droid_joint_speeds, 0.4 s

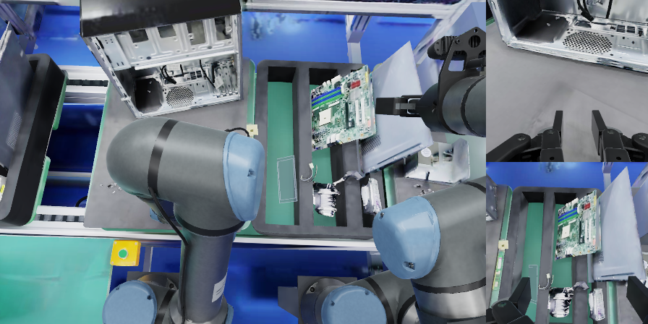R joints -72 -53 -111 -78 83 14, 370 -289 443, 48 2 -87, 3 -100 -1, 88. L joints -102 -126 -146 47 124 -30, 454 145 49, 70 42 -58, 51 -86 0, 29. Camera 63 3 994, 33 0 -94, 2 -100 1

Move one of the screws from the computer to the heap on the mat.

[0.00, 0.00, 0.00, 0.00, 0.00, 0.00, 0.00, 0.33, -0.08, 0.58, -0.66, 0.18, -0.25, 0.68]
